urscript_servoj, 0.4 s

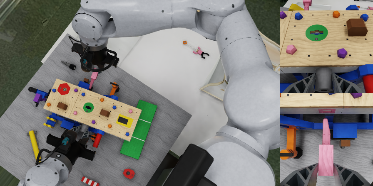R joints 144 43 -158 -85 -4 18 76, 412 -157 235, -7 27 -96, 97 23 0, 16. L joints 36 -33 2 -109 -46 20 -17, 335 17 231, 17 -69 -70, -97 -24 0, 20. Camera 124 22 1240, 13 -19 -97, -83 -56 0
servoj([2.5138, 0.7591, -2.7568, -1.4847, -0.0637, 0.3221, 1.3350]) # right
rq_move(205) # right
servoj([0.6250, -0.5827, 0.0282, -1.9078, -0.8099, 0.3535, -0.2988]) # left
rq_move(190) # left

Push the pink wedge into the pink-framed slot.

servoj([2.5110, 0.7727, -2.7586, -1.4750, -0.0623, 0.3249, 1.3352]) # right
rq_move(255) # right
rq_move(255) # left
